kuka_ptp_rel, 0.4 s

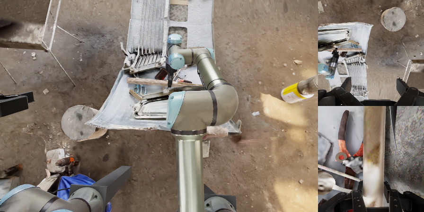R joints 96 -13 50 -100 -87 -82, 668 -61 654, -47 1 -88, -88 3 47, 42. L joints 71 -126 111 -102 -83 -15, 373 333 1332, 47 -2 -88, 2 100 -1, 88. Camera 286 -15 1715, 21 1 -98, 7 -100 0

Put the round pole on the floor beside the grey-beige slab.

R: PTP_REL {A1 -0.11, A2 -2.12, A3 -0.75, A4 2.87, A5 -0.04, A6 -0.10}
R: GRIP(2.4)
